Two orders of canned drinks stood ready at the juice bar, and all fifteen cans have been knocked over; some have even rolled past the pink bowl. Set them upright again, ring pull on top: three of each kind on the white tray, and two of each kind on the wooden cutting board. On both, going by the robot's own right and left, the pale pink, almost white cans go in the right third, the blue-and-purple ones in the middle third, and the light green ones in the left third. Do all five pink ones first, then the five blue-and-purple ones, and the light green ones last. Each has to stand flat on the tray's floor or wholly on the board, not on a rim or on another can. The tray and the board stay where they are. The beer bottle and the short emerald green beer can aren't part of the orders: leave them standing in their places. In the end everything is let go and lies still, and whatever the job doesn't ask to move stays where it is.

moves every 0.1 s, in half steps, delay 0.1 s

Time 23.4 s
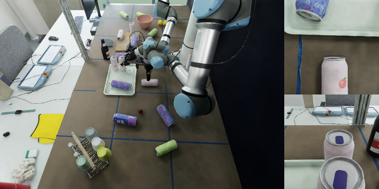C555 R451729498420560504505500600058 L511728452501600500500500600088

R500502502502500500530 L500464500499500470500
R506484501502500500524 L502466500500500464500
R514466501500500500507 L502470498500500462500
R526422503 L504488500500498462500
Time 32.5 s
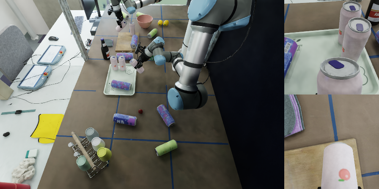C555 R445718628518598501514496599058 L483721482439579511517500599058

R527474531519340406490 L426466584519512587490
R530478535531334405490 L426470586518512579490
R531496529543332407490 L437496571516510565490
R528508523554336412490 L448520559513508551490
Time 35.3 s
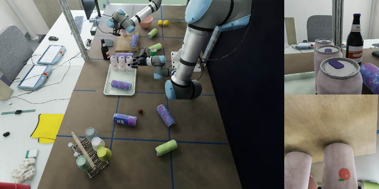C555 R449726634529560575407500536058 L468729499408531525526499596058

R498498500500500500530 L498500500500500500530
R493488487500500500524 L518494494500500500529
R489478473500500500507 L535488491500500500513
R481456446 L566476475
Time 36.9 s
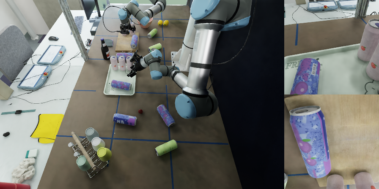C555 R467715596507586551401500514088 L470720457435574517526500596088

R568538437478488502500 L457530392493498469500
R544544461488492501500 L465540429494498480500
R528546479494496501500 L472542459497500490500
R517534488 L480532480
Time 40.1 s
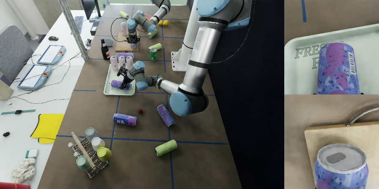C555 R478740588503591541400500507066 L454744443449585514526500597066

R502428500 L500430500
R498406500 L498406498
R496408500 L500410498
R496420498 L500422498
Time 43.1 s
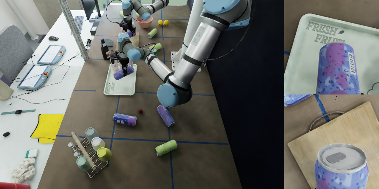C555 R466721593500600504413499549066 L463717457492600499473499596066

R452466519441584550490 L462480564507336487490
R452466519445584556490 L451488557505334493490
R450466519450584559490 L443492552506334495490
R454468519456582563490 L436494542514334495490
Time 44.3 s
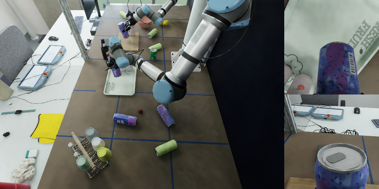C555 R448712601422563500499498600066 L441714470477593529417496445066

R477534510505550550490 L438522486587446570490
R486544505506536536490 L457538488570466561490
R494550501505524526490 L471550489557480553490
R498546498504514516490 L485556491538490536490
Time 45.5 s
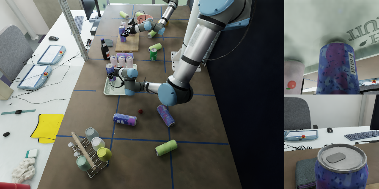C555 R444724604412541524526499597066 L431727467434553553437500422066

hold
hold
hold
hold
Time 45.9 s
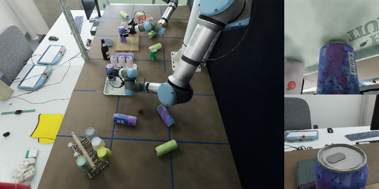C555 R444724603412541524526499597066 L431728468434553554437500422066

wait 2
R500498502500500500522 L500498500500500500523
R500498502500500500522 L500498500500500500523
R500498502500500500522 L500498500500500500523
R500498502500500500522 L500498500500500500523
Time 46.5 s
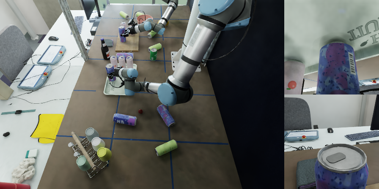C555 R444723603412541524526499597068 L431727468434553554437500423066

R510496499500500500518 L515488488500500500522
R520492496 L528480475500500500506
R541484490 L563462444
R561476482 L594448416
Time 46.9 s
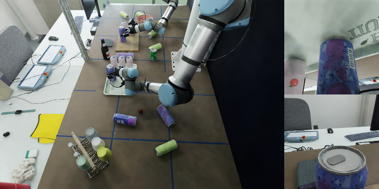C555 R445722603412541524526499597088 L432726467434553554437500423088

R575470469 L632450387
R584468458500498498500 L658458366
R578472434499496494500 L674470350
R568480415497494488500 L683482339
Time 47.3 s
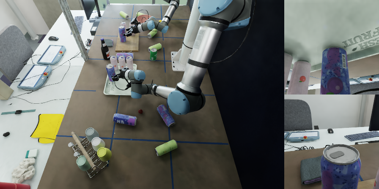C555 R453719600412541524526499597088 L446720455434553554437500423088

R554490392496490480500 L689488337498500498500
R542498373493488473500 L691494333495502494500
R533504360493484465500 L689496335489508487500
R528506355492482459500 L687498337482516480500
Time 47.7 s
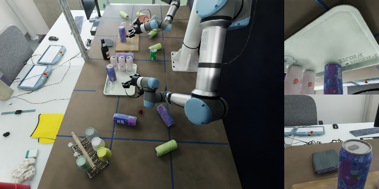C555 R459717588414547520523499597088 L468719436435554554437500423088

R526508353492480455500 L681500342473522472500
R522508353491478453500 L680502346466530465500
R520506355491478453500 L676504348458534460500
R520506355493476450500 L672504349454536458500
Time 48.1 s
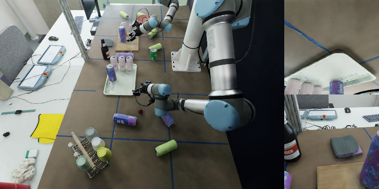C555 R463718571423563512514499599088 L490719417446565553430500428088

R520508355493478452500 L672502349450538457500
R520506355496480454500 L672502349448538459500
R519506362496482462500 L674502348448536461500
R517508370499486468500 L674500346448536465500
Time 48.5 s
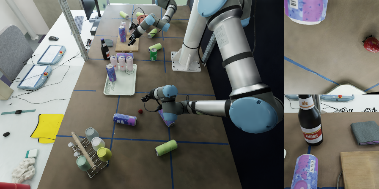C555 R465719553436577503505500600088 L510719399466583544420499440088

R511514388500488476500 L670504349455530470500
R505522405500492482500 L666506353461526476500
R495530432499496488500 L643520376472520481500
R490538455499498492500 L618532396481514488500
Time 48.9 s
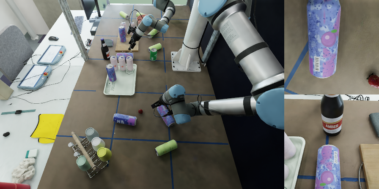C555 R467721539445584500500500600088 L531720381482594531413499451088

R487536473 L580538430487508493500
R486532485 L548544453492504497500
R489522491 L526534473
R493514495 L513524485
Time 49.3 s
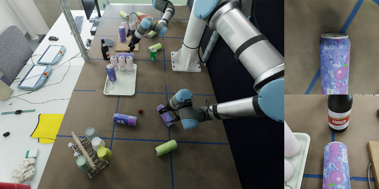C555 R466725535447585499499500600088 L542724372487596525411500455088

R496508496 L507514489
R498504498 L505508493
L503504494
L502502496
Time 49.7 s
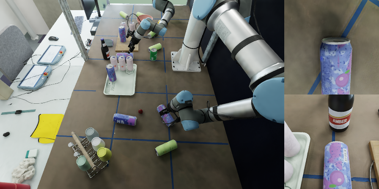C555 R465726535447585499499500600088 L543726371487596525410500455088

L502502496
hold
hold
hold
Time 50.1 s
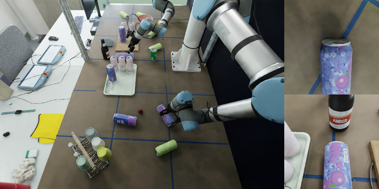C555 R465726535448585499499500600088 L543726370487596524410500455088

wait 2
R492514501 L500520500
R486530499 L500542498
R474558501 L500574500
R464580500 L499598506
R462586500 L499596506
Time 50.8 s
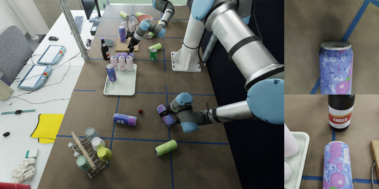C555 R463729535448585499499500600088 L543731369487596524411500455088

R462586500 L499590508
R468572499 L499570508
R474560501 L499554508
R480546500 L499536506502500500460
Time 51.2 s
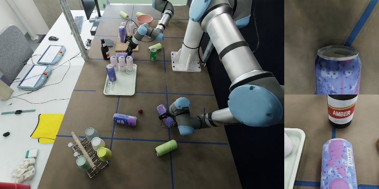C555 R459739535448585499499500600088 L543741370487596524411499455088

R486534499 L499522506502500500460
R490522501500498500460 L499512506502500500460
R494514501500498500460 L498506504
R496508500500500500460 L498504504500500500460
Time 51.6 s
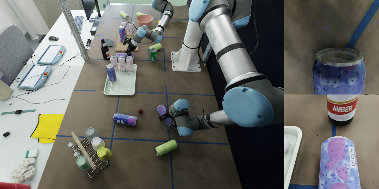C555 R457744535448585499499500600088 L543744370488596524411500455072

R498504500 L498502504500500500460
R500502500500500500460 L498480504500500500460
R500502500500500500460 L498460504500500500460
R500478500500500500460 L484434506
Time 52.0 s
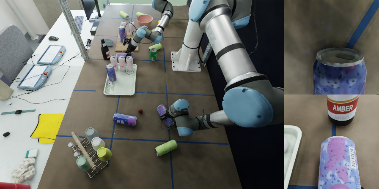C555 R456745535448585499499500600066 L543744370488596525411500455066

R500456500500500500460 L470412501
R500428500 L454418502
R498406502 L442428504
R500412502 L444448503
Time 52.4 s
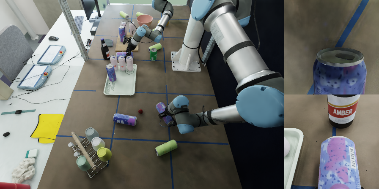C555 R457740534448585499499501600066 L540736370488596524411500455066

R500424502 L450462505
R500448502 L464476506
R500468502 L478484504
R500482502 L488492505
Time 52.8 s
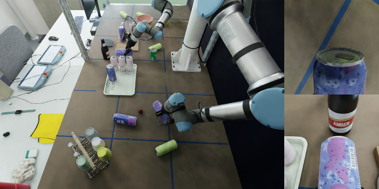C555 R457731535448585499499501600066 L534731370488596524411500455066

R500490502 L492494505
R500494502 L496496504
L496498504
L498498504
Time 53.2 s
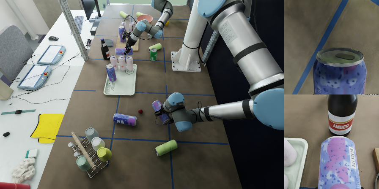C555 R457729535448585499499501600066 L533730371488596524411500455066

hold
hold
hold
hold
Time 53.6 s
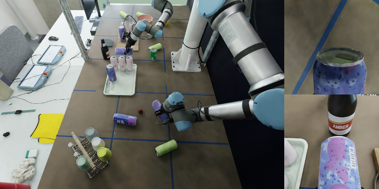C555 R457729535448585499499500600066 L533730371488596525411500455066

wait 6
R503496514500498500490 L485498515
R507490529502494498490 L471494533500502500490
R514482557503480488490 L439488570500514500490
R518476583502464478490 L410480605500526500490
R522472598507444465490 L388476632500546500490
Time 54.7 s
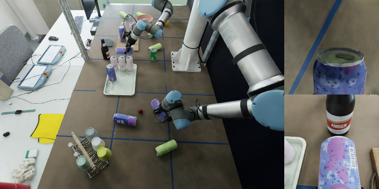C555 R457729538449586498496500600066 L530729375488596525410500457066

R524468606510428455490 L374470647500562500490
R526468604517414446490 L370468651500578500490
R526468602522404442490 L370466651500590500490
R525468596528398441490 L374468647488600499490
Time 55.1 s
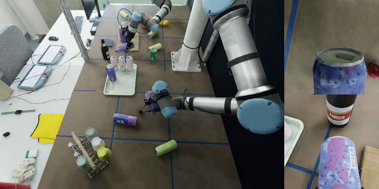C555 R460726550467594491469498595066 L516727391494596526402500479066

R525468592535396442490 L377468641478604500490
R523468586541394446490 L384470632462606506490
R522470584547394449490 L392470625451606513490
R520470584554392455490 L397470615440604524490
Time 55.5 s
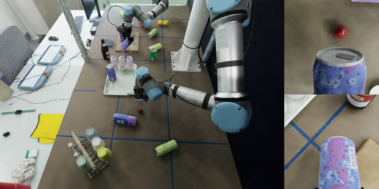C555 R463723561493600497431498573066 L500724408503598518402499521066

R520470582558392460490 L402472610433602533490
R518470583563392468490 L406472604430596543490
R516470585566392475490 L407472602431594553490
R518472581569392483490 L409472599434590563490
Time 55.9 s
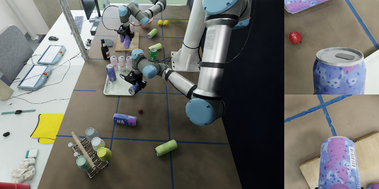C555 R465720572505598521406498535066 L488722422492599493420498560066

R518472581569392489490 L407472602439586570490
R516468581570394499490 L408472603445582578490
R514468579569396505490 L406470606450580583490
R514468585566398516490 L406468610458576586490
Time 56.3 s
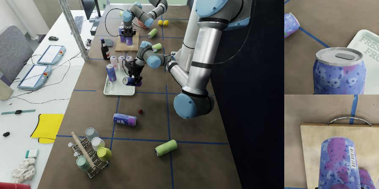C555 R466717582494587548401498490066 L477719433459588476448499585066

R515468587562400520490 L404470612465574590490
R515470589557406527490 L403470616475570591490
R515474591551410529490 L401470620481566590490
R514494583541424528490 L401480620488556582490
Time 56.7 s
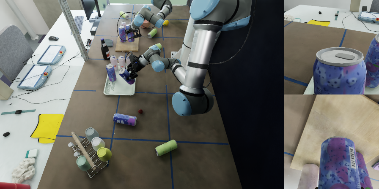C555 R468713593464571560414499450066 L464716447424563484478499598066

R515514575533434527490 L403492618493548573490
R513536553524452520490 L421520594495534555490
R509554535517466514490 L439546572498524540490
R508558519511478509490 L460560544499514526490
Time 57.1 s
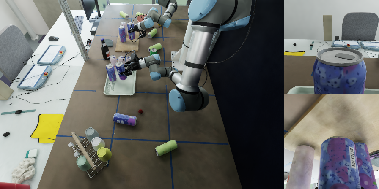C555 R469715602440557556431500427066 L453716461407536500500499600066

R505558510507488505490 L476566526500508516490
R505550506504494502490 L487556513499504508490
R502540504 L495548507
R502528502 L496532502
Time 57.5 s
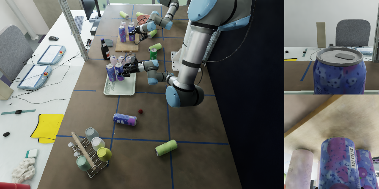C555 R469721603435553554436500423066 L449723465404528505505500600066

R502518502 L498520502
R502510502 L498510500
R502506502
R502504502
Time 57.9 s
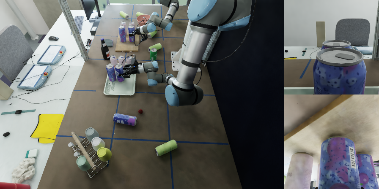C555 R469723604435553554437500423066 L449726466404528505505500600066

hold
hold
hold
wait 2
R500498498500500500522 L500498500500500500523
